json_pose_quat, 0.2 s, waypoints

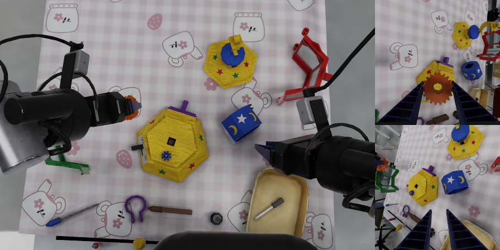R 302 -128 160, 36 56 -74, 28 -82 -49, 28. L 373 140 152, 37 -45 -81, 5 -86 50, 51. Camera 162 15 968, 21 1 -98, 3 -100 0
{"right": {"position": [0.302, -0.128, 0.160], "rotation": [0.284, -0.930, -0.085, -0.217], "gripper": 0.028}, "left": {"position": [0.373, 0.140, 0.152], "rotation": [0.251, 0.949, 0.071, 0.175], "gripper": 0.051}}

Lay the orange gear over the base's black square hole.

{"right": {"position": [0.293, -0.123, 0.158], "rotation": [0.344, -0.904, -0.114, -0.224], "gripper": 0.035}, "left": {"position": [0.356, 0.126, 0.151], "rotation": [0.329, 0.928, 0.084, 0.154], "gripper": 0.011}}
